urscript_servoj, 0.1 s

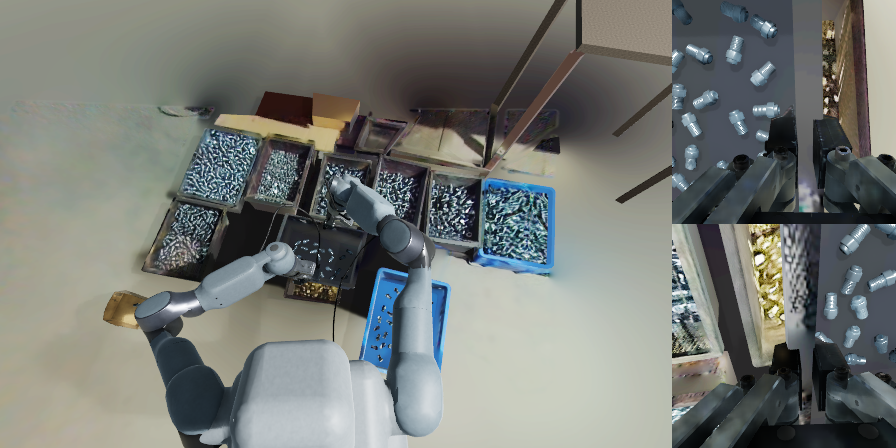R joints 25 82 -104 43 -106 27 49, 609 -40 237, -4 28 -96, -95 29 12, 8. L joints 12 -54 44 -100 11 40 66, 404 18 236, 4 -28 -96, -96 27 -12, 9. Camera 65 -47 1516, 40 -3 -92, -4 -100 1
servoj([0.4346, 1.4327, -1.8145, 0.7508, -1.8551, 0.4787, 0.8549]) # right
rq_move(235) # right
servoj([0.2112, -0.9455, 0.7742, -1.7385, 0.1917, 0.6976, 1.1434]) # left
rq_move(233) # left

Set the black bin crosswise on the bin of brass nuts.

servoj([0.4287, 1.4268, -1.8126, 0.7595, -1.8506, 0.4705, 0.8428]) # right
rq_move(134) # right
servoj([0.2161, -0.9538, 0.7798, -1.7407, 0.1941, 0.7065, 1.1376]) # left
rq_move(133) # left
